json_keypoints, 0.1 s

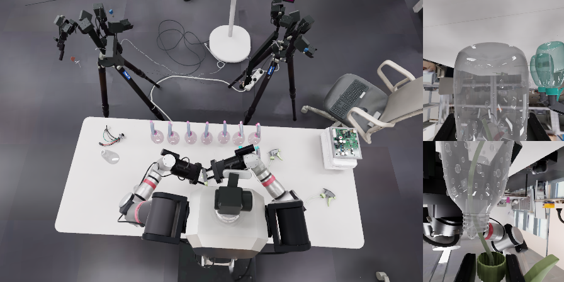R 188 91 284, -32 90 -29, -94 -33 -2, 28. L 203 98 159, -17 -84 -52, 98 -20 0, 65. Camera -6 52 1386, 32 2 -95, 5 -100 0
{"right": {"points": [226.2, -17.9, 319.2, 210.8, 98.6, 284.9, 165.8, 82.6, 284.1]}, "left": {"points": [222.7, 199.3, 220.4, 244.2, 90.1, 158.7, 161.2, 106.7, 158.5]}}

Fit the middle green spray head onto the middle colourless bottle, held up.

{"right": {"points": [227.2, -16.8, 316.9, 198.5, 95.0, 282.8, 179.7, 88.3, 282.4]}, "left": {"points": [222.7, 199.1, 220.6, 224.4, 93.9, 158.8, 181.1, 102.6, 158.6]}}
